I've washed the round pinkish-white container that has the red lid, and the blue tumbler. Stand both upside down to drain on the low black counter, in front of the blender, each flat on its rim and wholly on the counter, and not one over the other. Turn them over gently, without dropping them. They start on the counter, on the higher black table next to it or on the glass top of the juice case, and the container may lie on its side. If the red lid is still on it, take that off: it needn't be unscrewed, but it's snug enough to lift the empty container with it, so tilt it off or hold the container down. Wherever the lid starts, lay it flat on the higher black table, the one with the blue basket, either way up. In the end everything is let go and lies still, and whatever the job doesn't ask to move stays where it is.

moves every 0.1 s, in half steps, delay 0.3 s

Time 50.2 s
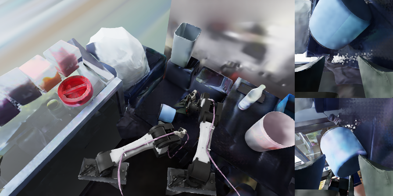C559 R555778399413534535534594492067 L532782370508529595548583471068

R465520472490500502500 L538494546496498467500
R473514468488500503500 L548486544499502474500
R475504474489500505500 L550480543501504478500
R474502476489498505500 L541476539503504481500
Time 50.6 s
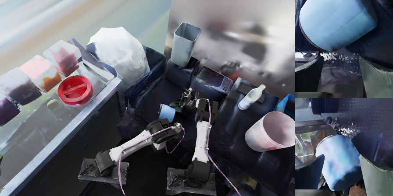C559 R549781400413535535536593497071 L531784373508533594562572469072

R469504470488496503500 L547468541504504479500
R466492478488496497500 L550444543502508471500
R464478483485498491500 L556422547498514461500
R460470485475504478500 L552410543489522450500
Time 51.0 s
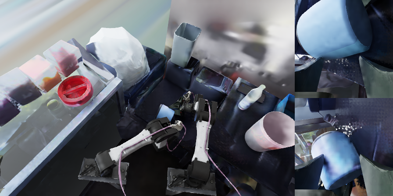C559 R548783397413534535533594493072 L533784376509533594565569470072

R459464487467508466500 L551398541480530441500
R468462488460514459500 L555396535475534434500
R476464485456518456500 L560394532474538431500
R486468478451522458500 L564398526471540430500
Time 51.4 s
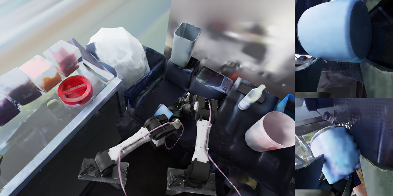C559 R545781393416544532540590481072 L530782377516540590569561461073

R491472471447526460500 L566402521467542431500
R492476468445528461500 L567408518466544434500
R493480466445530461500 L564412515465546437500
R489484470444530464500 L561416519463546437500
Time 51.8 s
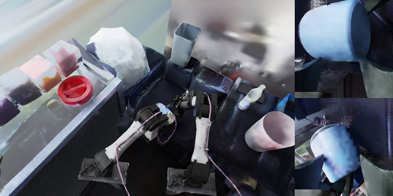C559 R544776392432568527555572459073 L528777377536552577574534442073

R488486473444532464500 L560416521464548439500
R481508471440532463500 L553426525462550440500
R478528470439532461500 L549434531461550443500
R476534485444534464500 L543444538465552446500
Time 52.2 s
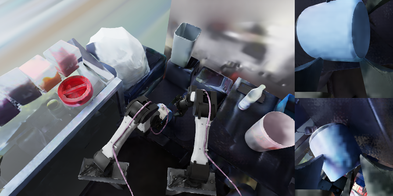C559 R545773389449585514558547433073 L527776376557560556569501428073

R472544486447538469500 L533458540466552449500
R475552487455540472500 L529472542474554452500
R475558489460540474500 L529478540482556455500
R482562488468540477500 L529478546494556457500
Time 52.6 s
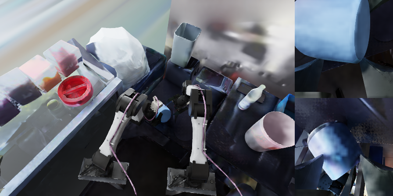C559 R544772390463593498550518416073 L525778379574561528556466425073

R489558496478542479500 L527476560505552458500
R489540500486536484500 L529468564518544461500
R481528502493528490500 L529464559525538463500
R480510518505522498500 L539460559538534472500
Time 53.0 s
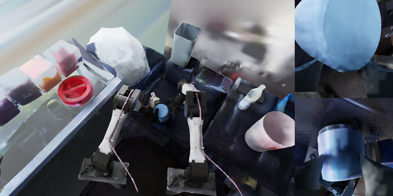C559 R543778392473596491533501406073 L525784381584554499536442426073

R482496532515518504500 L549458561550532480500
R487480554526518510500 L560454572567532488500
R492466576537518514500 L572452584577536492500
R495458588541518514500 L579452589585536495500
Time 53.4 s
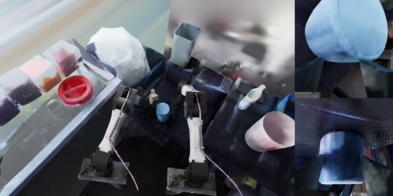C559 R545782394477597495524500403074 L524786388586550493525446420073

R497450591544518515500 L579454589588536496500
R493452588544516515500 L572462582585534499500
R488456582542514516500 L565468578583532500500
R485468575538514516500 L563472577583532500500
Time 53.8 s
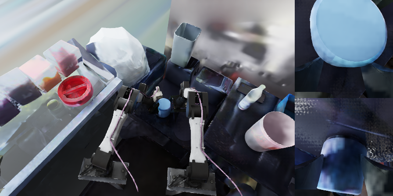C559 R549785404477596516516520403074 L529784402584554502516479404073

R485484564535512515500 L560474576583530500500
R484492562533512516500 L558478571581530501500
R483504556531512517500 L557484564578528503500
R480508539522508514500 L553488544564526502500
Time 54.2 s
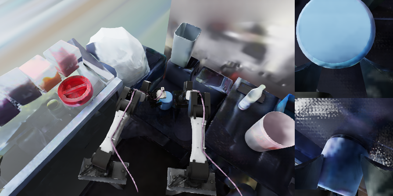C559 R554782420479587545508547412074 L534782419582553519505527404074

R477508528516504512500 L550492528551524501500
R494508516508506508500 L521498522532512503500
R517512508503510501500 L494504520519502504500
R521500504500508500500 L473498514509500505500
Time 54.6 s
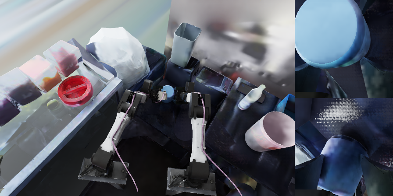C559 R557782430481577561500562422074 L536780430583546530498557418075

R527486506 L456490515
R520482506 L464486514
R515482509 L474478516
R511480510 L489466520506502495500
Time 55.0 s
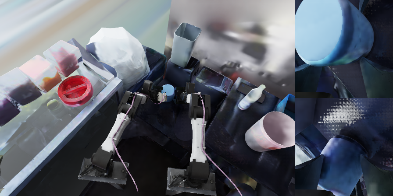C559 R558783430482576562499563422073 L535782431582547532496562421073

R509480509 L496466515504502494500
R509480509 L498466514504502494500
R509480509 L498466514504502494500
R509480509 L497466517505502496500
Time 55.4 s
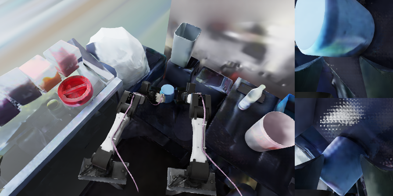C559 R559783430482577562498562422073 L532784431581549533495562421073

R509480509 L498466516505502496500
R506482508 L500468515505500498500
R504482509 L506470513
R501482508 L506478508
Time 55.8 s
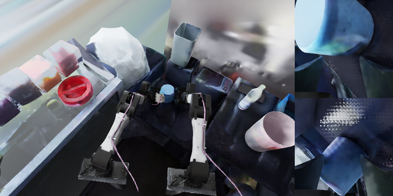C559 R560783430483577562498562422073 L531784431582548532495561421073

R501482508 L503492503
R501484508
R501490506 L500508496
R499496503 L501506497
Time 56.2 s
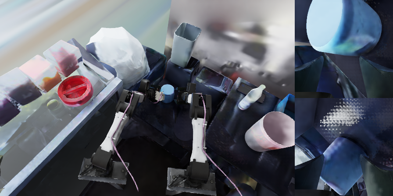C559 R560782430483577562498563422073 L532779433582546533496563423073

L501506497
L501506497
L501506497
L501506497
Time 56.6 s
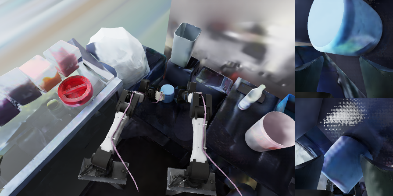C559 R560781431483576563497563423073 L531780433582546533496563423073

L499506498
L499506498
L499504498
R506484499 L491490500
R513468499 L485474500
R525436498501500497500 L476438506500498500500
R537412494499500494500 L472398521503496497500
R553398476496502480480 L468360541498484496500
R561394460491504469480 L467346548494472496500
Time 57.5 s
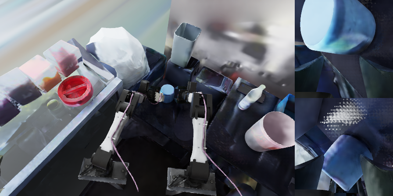C559 R561778430483577562497562422073 L530781430582548531495560420073

R566400442487506460475 L469344549483462492500
R573408437486508454486 L470352546475454489500
R576414431486510454492 L471358543465446476500
R581418427484510455500 L471360543459440466500
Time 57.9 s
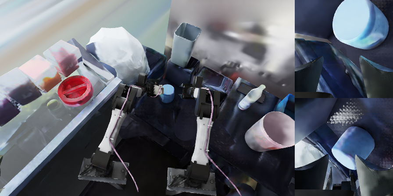C559 R567761425489580559499559420051 L527762435580548536501560420073

R586414422485512456500 L478366543450438452500
R590408423486512458500 L482362548448438442500
R590404418487512462500 L488356551450442432500
R590402418491512465500 L493352549450446428500
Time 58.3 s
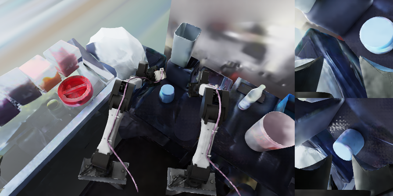C559 R578742413511584553506553415040 L524738440575546548530542414073

R590404412492512467500 L494354546452450423500
R587408411491512469500 L493356543452454421500
R586410407490512474500 L487356539454456417500
R583414406491512475500 L480352539456458417500
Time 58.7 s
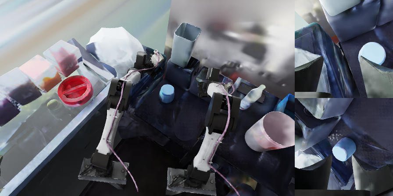C559 R589725402526583549507549413040 L524724446574537556557511418073

R582416404491512475500 L476364535462464425500
R581418402491514475500 L474374531471468434500
R582424398492514477500 L482400523482476455500
R582428393490516478500 L488424516492484473500
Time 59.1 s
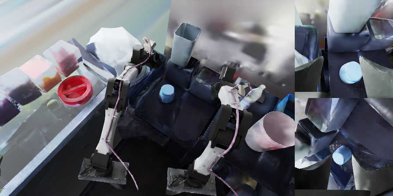C559 R603707387539580546505548413040 L523710451573524564569469434073

R582436389488516477500 L490440513500490485500
R582440389486518478500 L490446513505492491500
R584450384481520478500 L490448513506492495500
R587458380479522477500 L489448514507494497500
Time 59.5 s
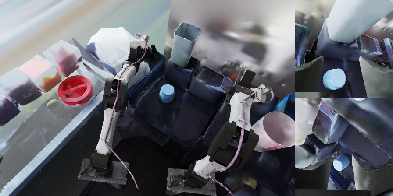C559 R616690371552574543501549413040 L521703452570518569566447446073

R590466377473522475500 L490450513507494497500
R590472372468524477500 L491462510508496499500
R589490366458526479500 L494482505
R588502364452528482500
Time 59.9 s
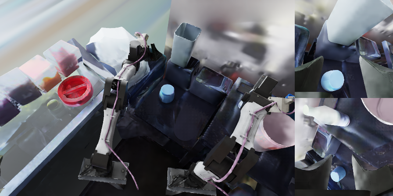C559 R629679352565569532494547412040 L521700453570516570566446447073

R588512362446530482500 L500508500
R588520358441532485500 L500508500
R575526374443528490500 L502508499
R561538392446524498500 L502508499
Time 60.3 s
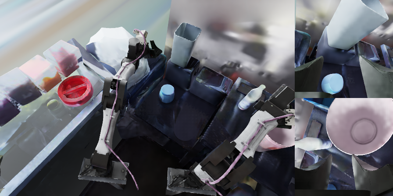C559 R645676328577564507482532407040 L520695454568514572566447447073

R538542433458514504500 L502508499
R521538464470508507500 L500508500
R511532484479504507500 L500508500
R510530489484502507500 L500508500
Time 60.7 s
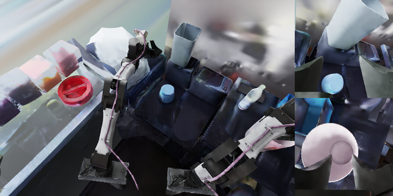C559 R655675312581557485471516406040 L520695454568514572566447447073

R510530493485502507500 L500508500
R508530494486502508500 L502508499
R506526495490502507500 L502508499
R503514497493500503500 L500508500
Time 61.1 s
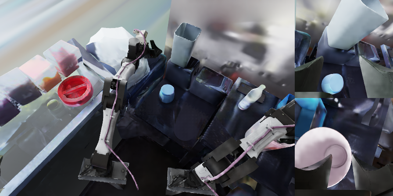C559 R655676310581556482470512405040 L520695454568513572566447447073

R501504497 L502508499
L500508500
L500508500
L500508500
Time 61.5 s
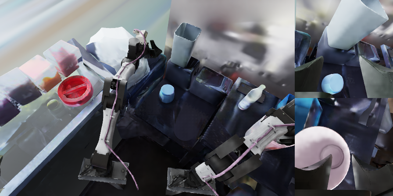C559 R656679309579557478470506405040 L520695454568513572566447447073

L500508500
R504508489 L500508500
R510514478 L500508500
R508536479 L500508500
R500554491 L500508500
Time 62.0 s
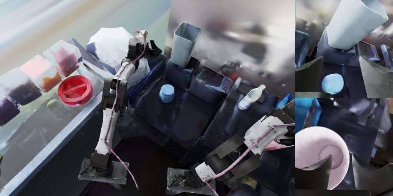C559 R656679309579557478470506405040 L520695454568513572566447447073

R495558502503496503500 L500508500
R494550505503496503500 L500508500
R499526507505496502500 L500508500
R499514507505496502500 L500506500
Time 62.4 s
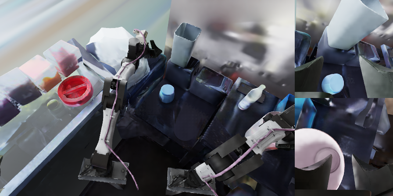C559 R658688305579556476468504405040 L520695454568513572566447447073

R500504509505496502500 L500506500
R499502507505496502500 L500506500
R501500506505496502500 L500506500
R501500506505496502500 L500506500
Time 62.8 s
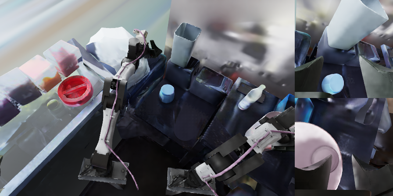C559 R657691305579556476468504405040 L520695454568513572566447447073

R501500506 L500506500
R500498504 L500506500
R499498503 L500506500
L500506500
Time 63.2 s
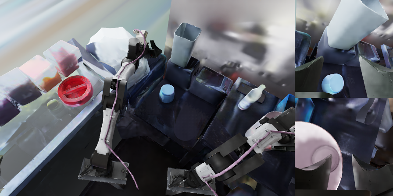C559 R657692306579558478469505405040 L520695454568513572566447447073

L500506500
L500504500
hold
R500496500
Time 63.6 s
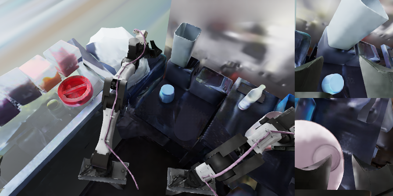C559 R657692306579558479470506405040 L520695454568513572566447447073

hold
hold
R500496500499502498460
R500496500499502498460
R500496500499502498480
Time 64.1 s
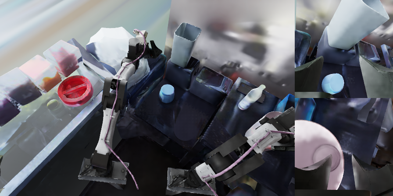C559 R657692307579558479470506405040 L520695454568514572566447447073

R499498498499500498495
R501498497499502498495
R499498498499502498495
R499478498
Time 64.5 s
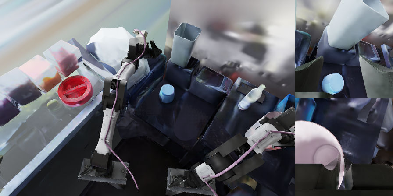C559 R657692307579558479470507405006 L520695454568514572566447447073

R501456497
R482428519498492495495
R467404543497482488495
R443404578496470482495
R431410601498462477495
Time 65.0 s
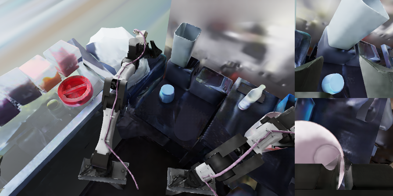C559 R656690306577560477469504405005 L520695454568514572566447447073

R427414611505462472495
R419422604506464473495
R411438595500466476495
R404452589495466478495
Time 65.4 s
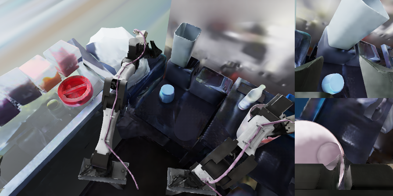C559 R645683319581557489488498401005 L520695454568514572566447447073

R398464589491464480495
R395468593489464481495
R393474594487464480495
R393482598484464479495
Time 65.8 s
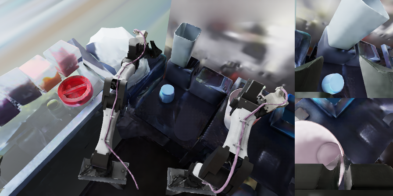C559 R628678338586550509514494401005 L520695454568514572566447447073

R398488605480466476495
R399488607480466474495
R399492607477468473495
R399498602474468472495
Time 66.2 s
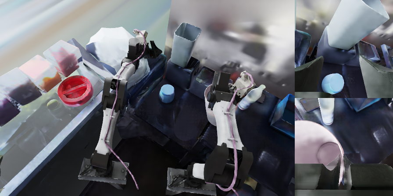C559 R607680354584548526539480410005 L520695454568514572566447447073

R400516599471468469495
R399530593467468466495
R404544584465468461495
R409554580464470459495
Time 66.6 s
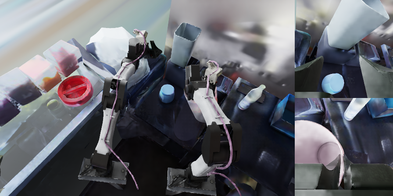C559 R585688373580546538558457431005 L520695454568514572566447447073

R415566571463470457495
R421576564462472454495
R427588548459472453495
R430596535458472449496
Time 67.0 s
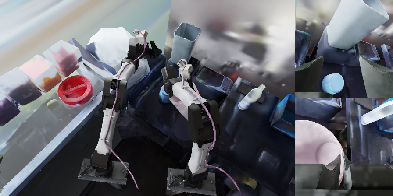C559 R567704385578544544562434457005 L520695454568514572566447447073

R438602523459472446496
R444608516460472445496
R450606507460474444496
R455604502458474440496
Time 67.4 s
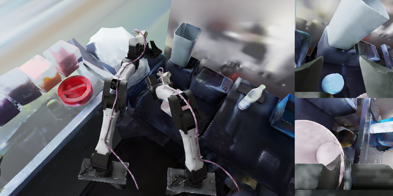C559 R555724389578541547554418482005 L520695454568514572566447447073

R469578503469480450496
R479554507482486460496
R492524512494494472496
R498514514501498482496
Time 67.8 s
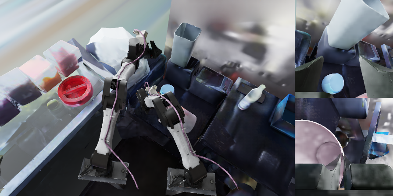C559 R546749389578537551537408510005 L520695454568514572566447447073

R500506511503500488496
R500500509502500490496
R501498506503500492496
R501498506504500494496
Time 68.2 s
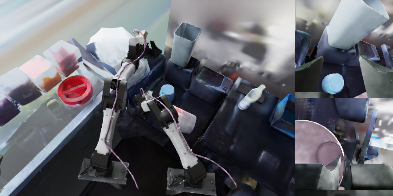C559 R544755389579531552526405518005 L520695454568514572566447447073

R501498506503500492496
R500498504503500492496
R500498504502500495496
R501496502
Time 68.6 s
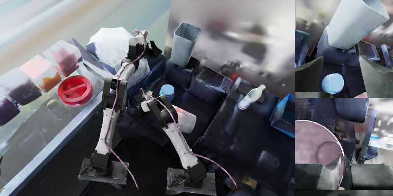C559 R544756389579531552525405518005 L520695454568514572566447447073

R501496502
R501496502
R501496502
R501496502
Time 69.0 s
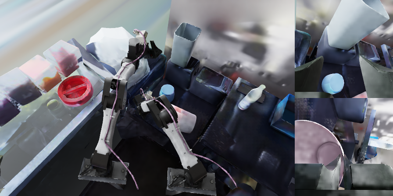C559 R544756390580529553524404517005 L520695454568514572566447447073

R500496500
hold
hold
R497502499499504498496
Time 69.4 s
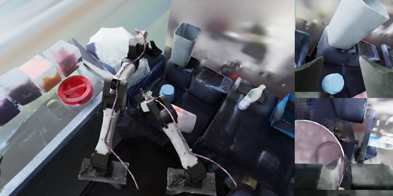C559 R544756390580529553523404516005 L520695454568514572566447447073

R494506496499506498496
R492514492504508500514
R493518490507510501500
R490516493511508504510
R489522496515506513500
R490524493511504515511
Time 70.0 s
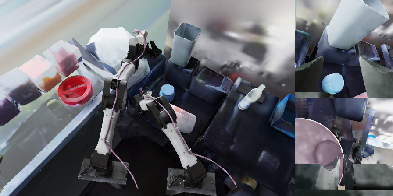C559 R544755390583527549519404521012 L520695454568514572566447447073

R492524492507502515511
R471526500504496514510
R450528507502488514500
R429524517499480512500
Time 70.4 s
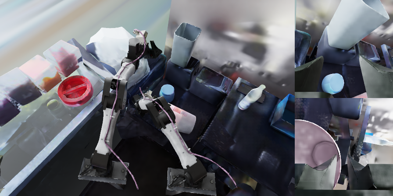C559 R544755390584523549517403517028 L520695454568514572566447447073

R421520520492472506500
R443488514485470505500
R472456501478468499500
R508448508467478524540
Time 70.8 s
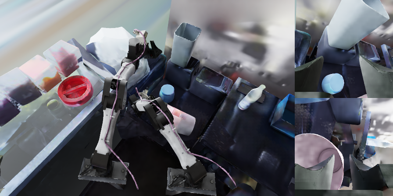C559 R533756395578523558522403508031 L520695454568514572566447447073

R518442531466488552540
R526468543471504583531 L485476491501494502500
R532498538471514598510 L471452484502488504500
R519524529473518606505 L443426466502474510506
